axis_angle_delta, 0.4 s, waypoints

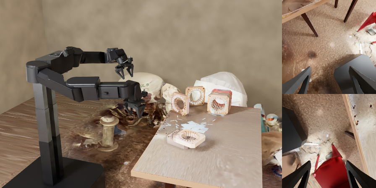R 731 -214 116, 5 13 -99, 93 -36 0, 64. L 512 231 183, 47 -25 -85, -47 -88 0, 71. Base. Camera 1283 -1713 818, -31 89 -34, 94 33 0

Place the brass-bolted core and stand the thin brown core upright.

right position: 0.0 0.0 0.0; rotation: 0.34 -0.73 0.60 0.1; gripper: 6.4
left position: 0.0 0.0 0.0
base: 2.0 -0.3 0.0
